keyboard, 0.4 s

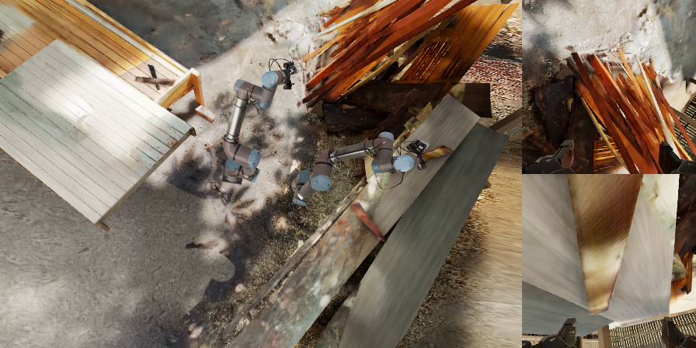R 981 1322 650, 72 54 44, -43 -15 89, 88. L 292 1323 1145, 54 58 61, -9 -68 73, 87. Camera 1822, 7 93 36, 100 -8 0

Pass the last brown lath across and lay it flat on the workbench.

R> a7 f3 w122 k6 q18 l4
